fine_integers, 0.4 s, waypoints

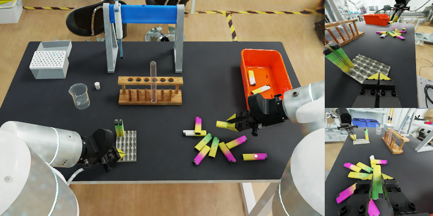R 637 -227 70, 17 74 -66, 98 -22 1, 21. L 550 138 20, 31 -64 -71, -90 -43 -1, 0. Camera 66 24 859, 63 -2 -78, -2 -100 1
63695,-22694,6971,-19266,-15432,-8858,2076,54965,13822,2046,21744,-13874,9117,0

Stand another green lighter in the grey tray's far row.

63720,-22359,7112,-19294,-15335,-8900,948,54943,13838,2056,21741,-13763,9050,0
